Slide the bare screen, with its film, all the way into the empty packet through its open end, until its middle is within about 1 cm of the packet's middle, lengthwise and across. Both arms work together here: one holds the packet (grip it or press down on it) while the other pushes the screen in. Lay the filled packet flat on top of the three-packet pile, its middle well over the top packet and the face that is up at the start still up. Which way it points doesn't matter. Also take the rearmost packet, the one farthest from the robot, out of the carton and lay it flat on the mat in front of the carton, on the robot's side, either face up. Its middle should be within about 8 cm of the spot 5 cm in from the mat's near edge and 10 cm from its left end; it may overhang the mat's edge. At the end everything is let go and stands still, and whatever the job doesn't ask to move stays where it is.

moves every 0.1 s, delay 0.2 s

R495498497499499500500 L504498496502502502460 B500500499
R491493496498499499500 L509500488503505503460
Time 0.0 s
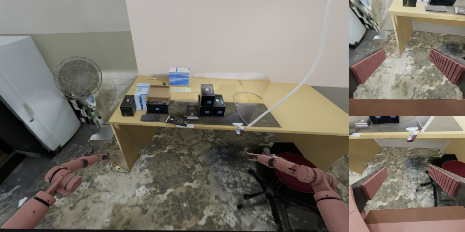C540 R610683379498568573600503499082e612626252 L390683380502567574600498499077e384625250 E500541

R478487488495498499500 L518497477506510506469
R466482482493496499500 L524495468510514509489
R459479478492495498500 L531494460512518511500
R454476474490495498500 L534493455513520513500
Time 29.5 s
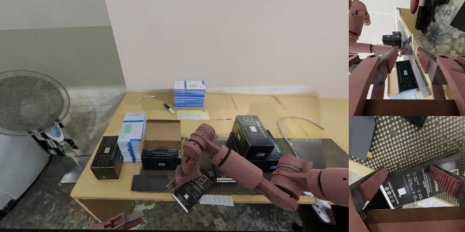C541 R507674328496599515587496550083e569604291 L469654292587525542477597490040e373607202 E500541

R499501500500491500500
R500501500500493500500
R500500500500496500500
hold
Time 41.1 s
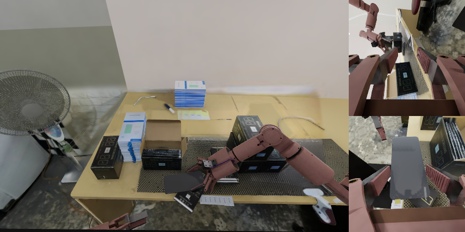C541 R519648319430570490486501599072e626610292 L474657294589520540481598491040e378612207 E500541

R565501492500490499490 L537516519503504492500
R560500492500491499490 L535515518503504492500
R541500495500494499490 L534514518503503493500
R524502497500497499490 L536514518502503494500
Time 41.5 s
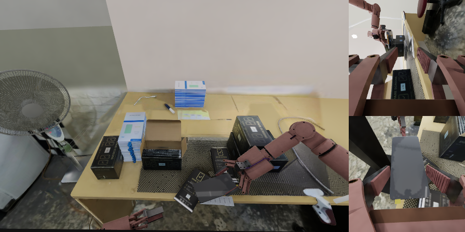C541 R547647315433571479470500595072e644603288 L489665300593509535492600497040e389621221 E500541

R510501498 L531510516502502495500
R502501500 L526507513502502496500
L522505510
L520502509
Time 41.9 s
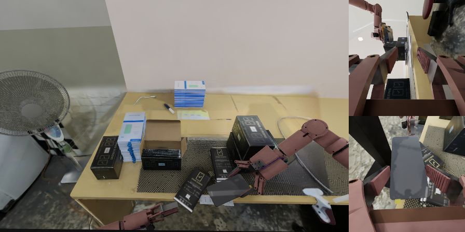C541 R553647314434571477468501595072e650601286 L503670306595500531500600501040e400626236 E500541

L516501506
L513501504e503502509
L509500503e499502506
L508499501
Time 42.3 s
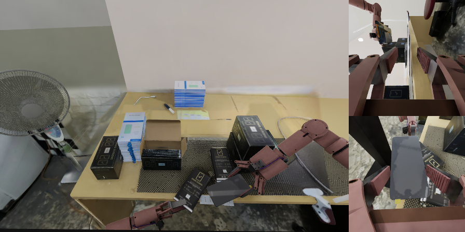C541 R553647314434571477468501595072e650601286 L510670309595499532500600501040e404627242 E500541

L503501501
hold
hold
hold
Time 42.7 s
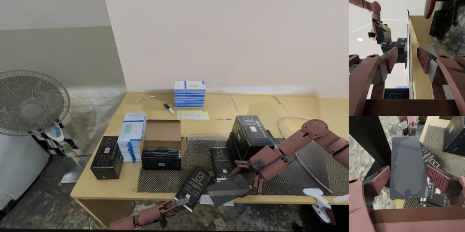C541 R553647314434571477468501595072e650601286 L511671310595500531500600501040e404627244 E500541

L500500500500500500460
L500500500500500500460
L500500500500500500474
L500500500500500500493
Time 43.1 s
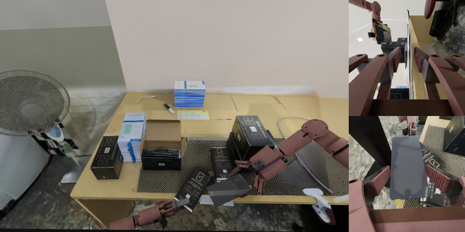C541 R553647314434571477468501595072e650601286 L511671310595500531500600501008e404627244 E500541

L500500500500500500494
L500500500500500500494
L500497500
L500493500
L500483499
